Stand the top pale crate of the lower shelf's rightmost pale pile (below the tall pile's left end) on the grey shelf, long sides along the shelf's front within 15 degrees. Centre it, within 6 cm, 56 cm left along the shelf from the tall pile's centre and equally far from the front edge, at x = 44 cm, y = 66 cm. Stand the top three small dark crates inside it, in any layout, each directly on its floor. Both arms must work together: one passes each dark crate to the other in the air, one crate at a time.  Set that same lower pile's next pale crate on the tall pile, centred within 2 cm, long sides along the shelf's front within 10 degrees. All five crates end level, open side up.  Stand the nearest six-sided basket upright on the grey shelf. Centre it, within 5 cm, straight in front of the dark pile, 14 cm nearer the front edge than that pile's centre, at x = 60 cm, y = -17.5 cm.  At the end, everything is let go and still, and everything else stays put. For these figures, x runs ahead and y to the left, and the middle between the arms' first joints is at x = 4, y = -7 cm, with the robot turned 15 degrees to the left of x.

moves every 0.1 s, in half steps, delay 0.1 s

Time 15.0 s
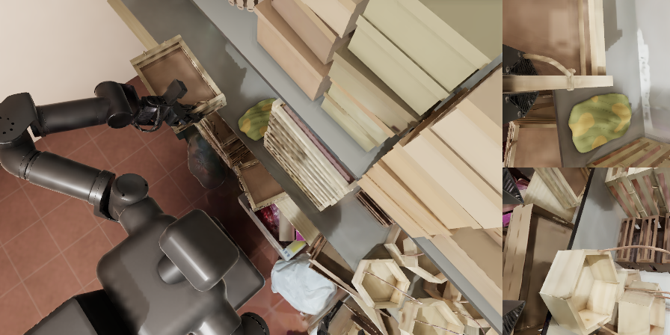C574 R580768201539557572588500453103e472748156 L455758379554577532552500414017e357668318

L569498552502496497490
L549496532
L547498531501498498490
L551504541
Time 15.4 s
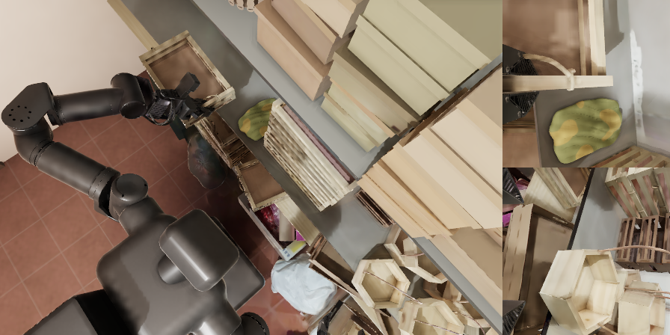C574 R580768201539557572588500453103e472748156 L465759386554577534554500416017e362675329

L565502549502496497490
L547500531
L546502529
L551502541500496500490
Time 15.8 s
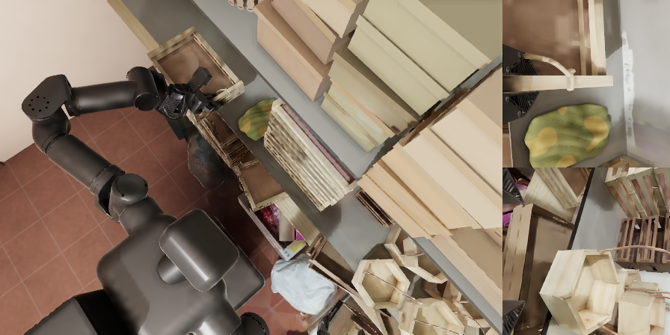C574 R580768201539557572588500453103e472748156 L474761393553577536556500417017e369681338

L565500549
L550498530
L549496532502498497490
L552498544503494500490
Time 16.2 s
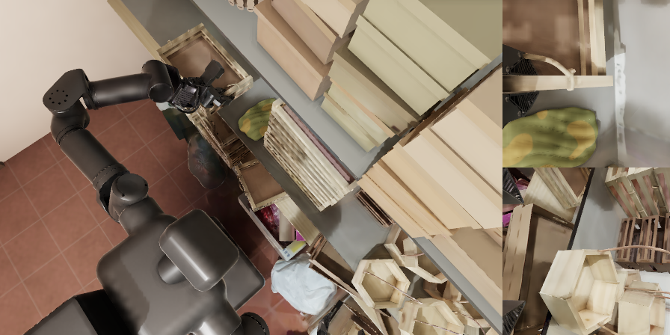C574 R580768201539557572588500453103e472748156 L483763401552578536558500419017e377687346

L565498549502494497490
L550494530
L544506531
L545516539501496498490
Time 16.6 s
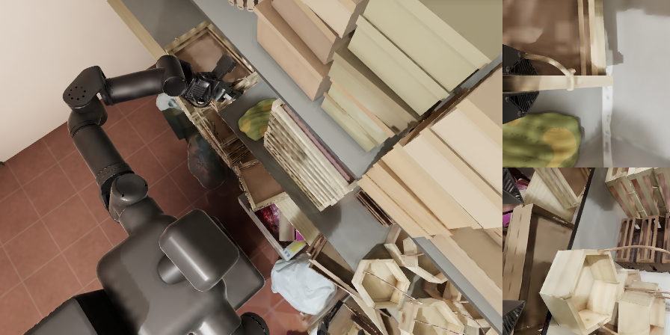C574 R580768201539557572588500453103e472748156 L492765408551577539561500421017e386693352

L551516536
L534524518
L516528509
L503532502
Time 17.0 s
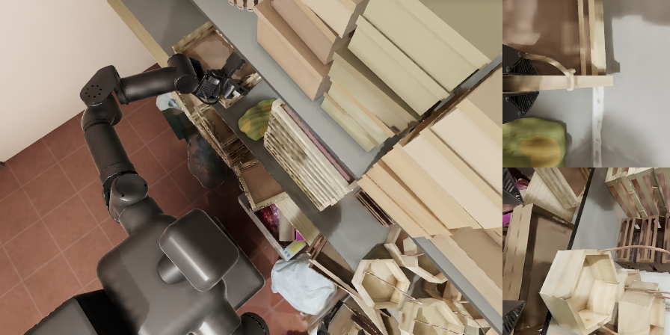C574 R580768201539557572588500453103e472748156 L499769413551577540562500422017e393698355

L502526504
L503518502
L503514502e505494504
L503510502e505494504
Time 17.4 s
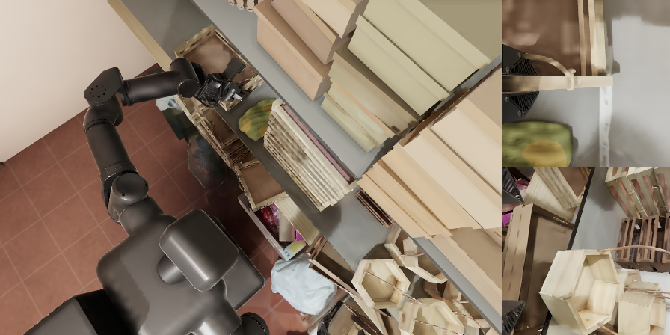C574 R580768201539557572588500453103e472748156 L499775413550577539562500422017e394700355

L504500505
L505500506
L504506505
L503508502
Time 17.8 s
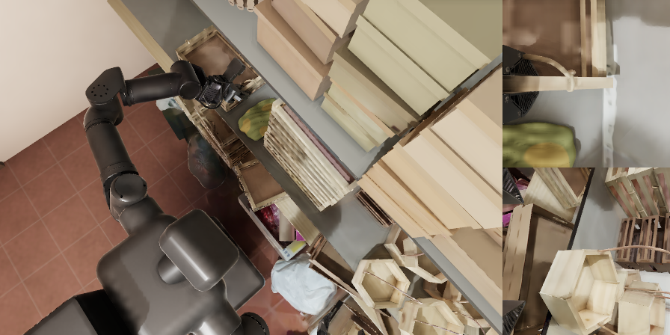C574 R580768201539557572588500453103e472748156 L499777414550577540562500422016e395699355

L504502501
hold
L504498501
L504498501
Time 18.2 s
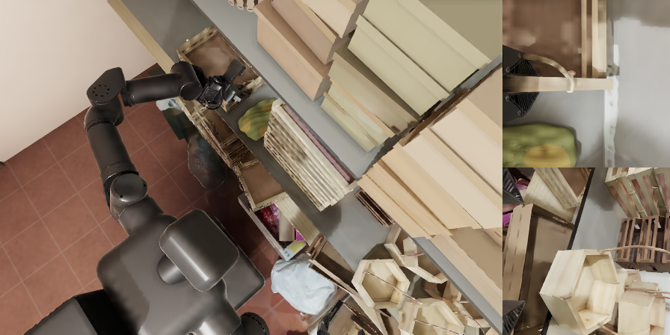C574 R580768201539557572588500453103e472748156 L499778414550577540562500422016e395700356

L502496501
L502496501
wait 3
L502498501500498500532
L502498501500498500532
L501500498500500500528
L498506496499500502512
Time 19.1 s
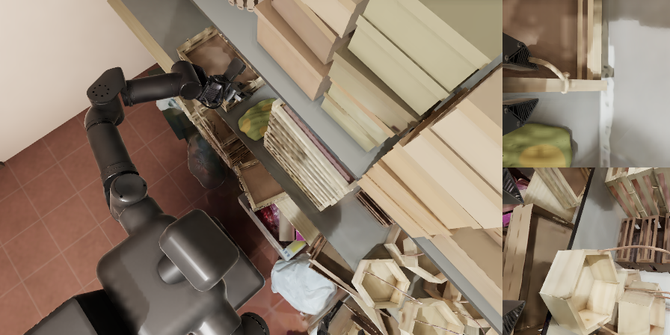C574 R580768201539557572588500453103e472748156 L500777415551576541563500422039e395699356

L498506496
L498506496
L497504498
L498504499
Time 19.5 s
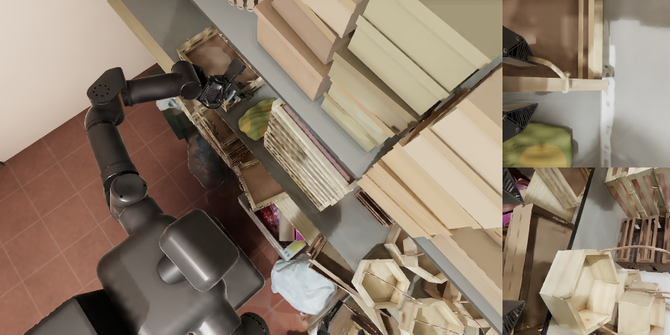C574 R580768201539557572588500453103e472748156 L500777414550576540563500422046e395699356

L498462499
L497420498
L490388500
L475392494
L458406483
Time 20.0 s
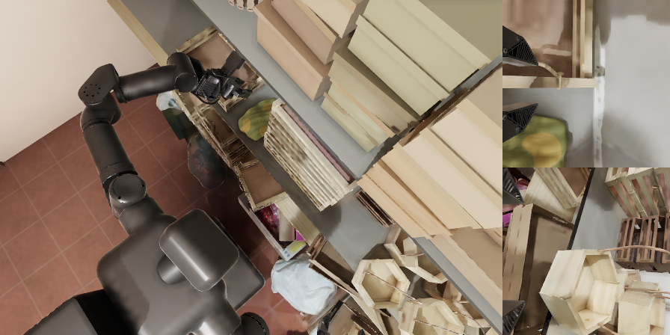C574 R580768201539557572588500453103e472748156 L497765412550578539562500422046e392695355

L448408479
L444410475
L442410477
L464442488
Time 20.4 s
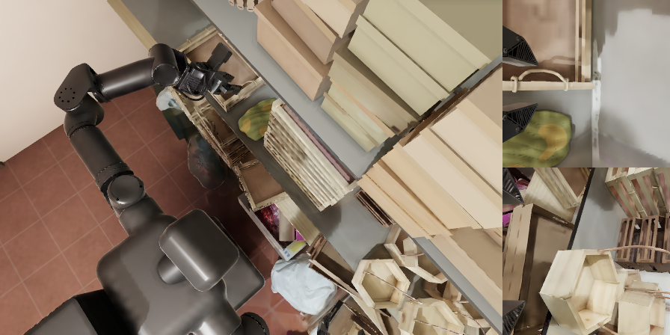C574 R580768201539557572588500453103e472748156 L487748406550578539562499422046e383689350

L488474503
L499496502
hold
hold
R504476518499496484474
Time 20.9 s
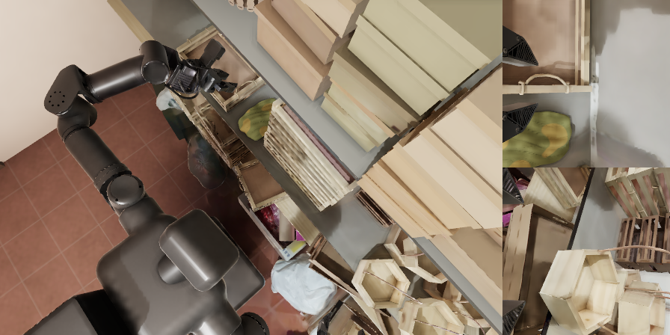C574 R580768201539557572588500453103e471748156 L484743405550577540563500422046e379687348

R505450536497490470474
R505438546499488464478e482486491
R505440546499488464490e483480480
R500446543495488466500
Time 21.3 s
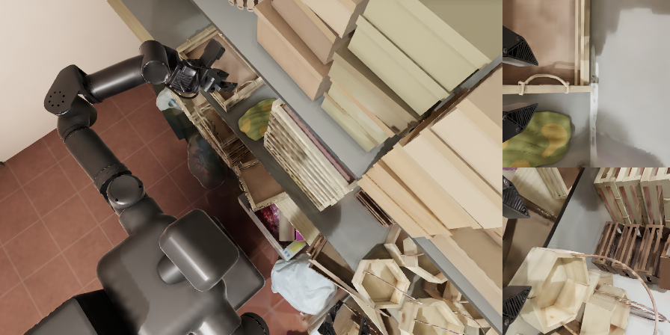C574 R581758208546549574589481458078e469748157 L484743405550577540563500422046e379687348

R502444547498486466500
R505442546499486464500e500482477
R506440545499488464500e504474465
R499448544495488466500
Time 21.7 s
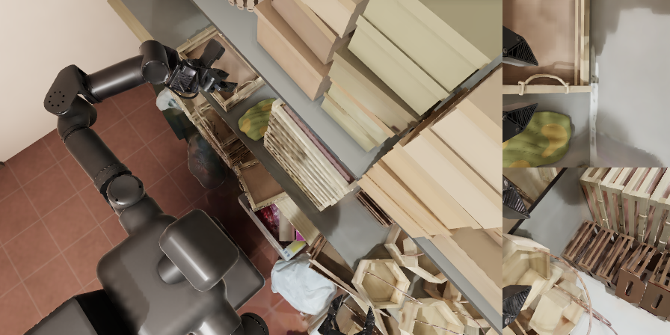C574 R583746217551537578584457466077e469746154 L484743405550577540563500422046e379687348

R501444546496488465500
R504440548499486464500e524486471
R504438548499486464500e532480461
R502448547495488466500
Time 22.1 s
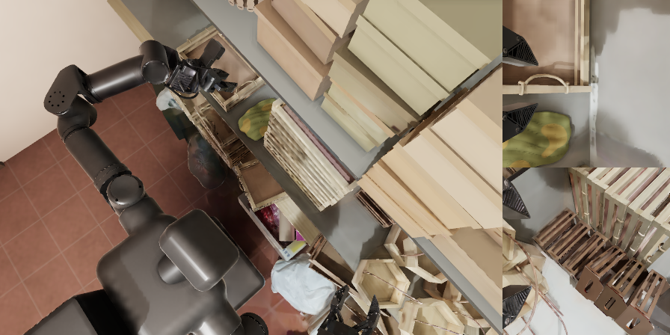C574 R584733226552525582572436473077e472744150 L484743405550577540563500422046e379687348

R505446546495490466500
R506440552497492468500e545498484
R507440558495496466500e549496482
R506446565490500470500
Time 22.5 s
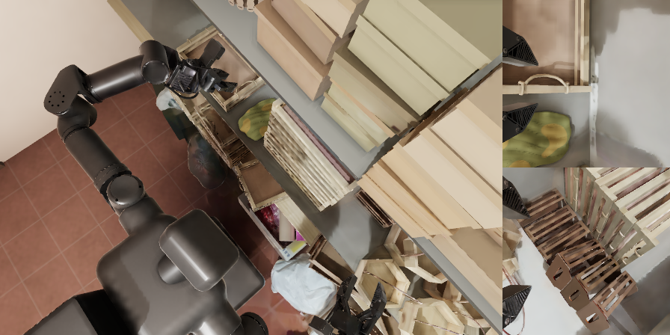C574 R586722235553515584556420479077e480743146 L484743405550577540563500422046e379687348

R511446568490504473500
R512444574490508473500
R513446580489512474500
R503460565492508484500
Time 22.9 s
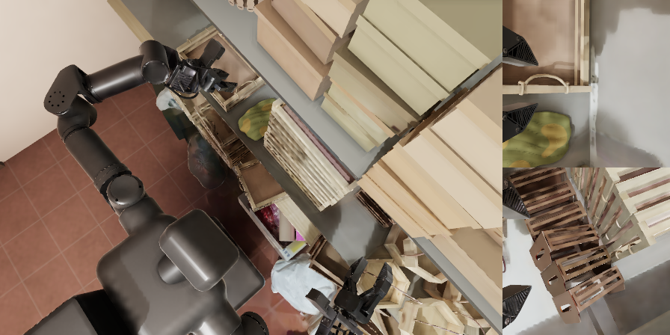C574 R590712247561511578538409483077e492743145 L484743405550577540563500422046e379687348

R495472546496504489500
R502482531496506492500
R502484531496506495500e547506518
R500484533495506494500e550508523
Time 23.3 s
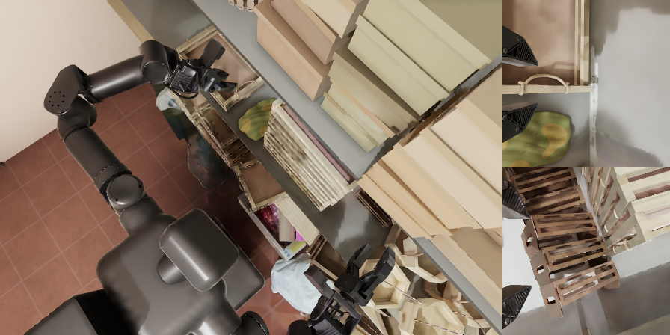C574 R592708255567510574530406486077e505743146 L484743405550577540563500422046e379687348

R500482533496506492500
R498486529498502493500
R500488527498502496500
R505486526496506495500
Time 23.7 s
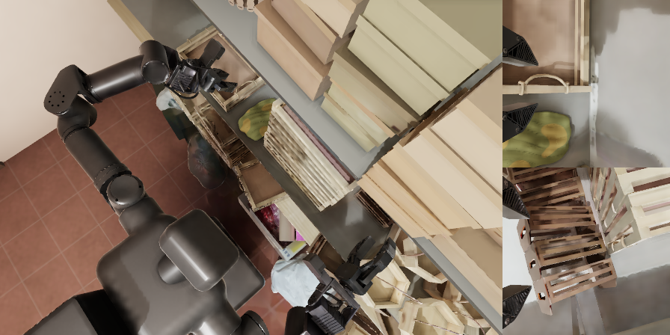C574 R593705260571509570525404487077e515743150 L484743405550577540563500422046e379687348

R503484532495506494500
R500486533495506494500e551508546
R503486532496506492500e543514553
R505486534499506494500
